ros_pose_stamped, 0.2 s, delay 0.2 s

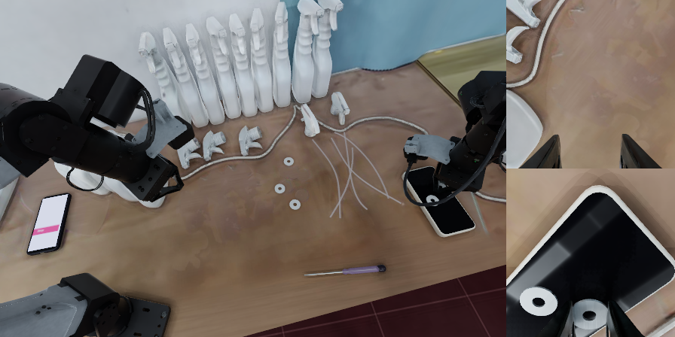R 355 -300 33, -1 -1 -100, 93 -37 -1, 23. L 231 225 160, 28 -17 -94, -50 -86 1, 40. Camera 42 -1 552, 50 17 -85, 18 -98 -9
right_pose: {position: {x: 0.3554, y: -0.3002, z: 0.0335}, orientation: {x: 0.827, y: 0.562, z: -0.009, w: 0.001}}
right_gripper: {position: 0.0228}
left_pose: {position: {x: 0.2312, y: 0.2247, z: 0.1598}, orientation: {x: 0.952, y: -0.256, z: 0.161, w: 0.048}}
left_gripper: {position: 0.0401}

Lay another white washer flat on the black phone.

right_pose: {position: {x: 0.3554, y: -0.3002, z: 0.0335}, orientation: {x: 0.826, y: 0.564, z: -0.009, w: 0.001}}
right_gripper: {position: 0.0397}
left_pose: {position: {x: 0.2312, y: 0.2245, z: 0.1599}, orientation: {x: 0.952, y: -0.256, z: 0.161, w: 0.048}}
left_gripper: {position: 0.0395}
